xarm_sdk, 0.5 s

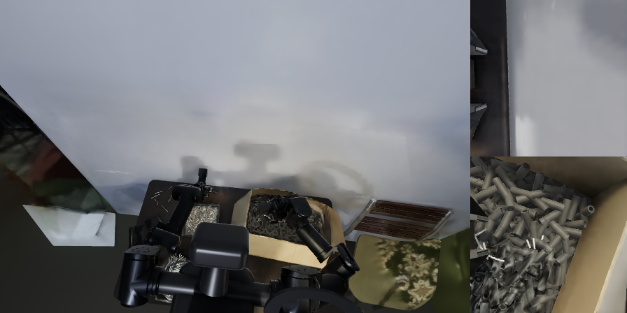R 402 -223 111, -7 21 -97, 96 28 -1, 30. L 571 166 23, 52 -3 -85, -2 -100 2, 51. Camera -82 -44 1357, 57 4 -82, 11 -99 3
right.set_servo_cartesian([402.1, -222.7, 111.1, -179.6, -12.9, 106.3])
right.set_gripper_position(243)
left.set_servo_cartesian([570.8, 166.0, 22.9, 179.0, -31.5, -0.8])
left.set_gripper_position(408)

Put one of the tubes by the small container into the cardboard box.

right.set_servo_cartesian([402.0, -222.9, 111.1, -179.5, -12.8, 106.3])
right.set_gripper_position(383)
left.set_servo_cartesian([572.2, 172.0, 17.9, 180.4, -31.7, -1.6])
left.set_gripper_position(0)
